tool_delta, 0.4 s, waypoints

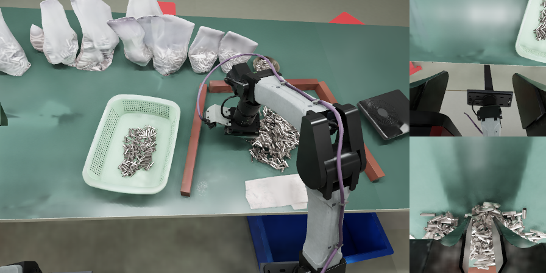R 199 709 415, -2 100 2, -1 -2 100, 26. L -365 419 252, -4 89 46, 100 1 6, 87. Camera 736, 8 87 49, 100 -9 0

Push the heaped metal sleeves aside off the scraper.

R431506496503497493499
